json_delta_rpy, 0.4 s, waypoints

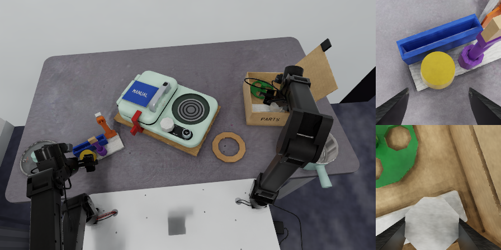R 354 -453 91, 33 -17 -93, -47 -88 -1, 50. L 182 331 93, 57 3 -82, 4 -100 0, 65. Camera -146 -44 865, 50 -3 -87, -9 -100 -1

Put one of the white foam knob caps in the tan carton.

{"right": {"position": {"x": 1.9, "y": -1.6, "z": -0.7}, "rotation": {"roll": -0.6, "pitch": -0.5, "yaw": -0.5}, "grip": 0.72}, "left": {"position": {"x": 0.0, "y": 0.1, "z": -0.2}, "grip": 0.75}}
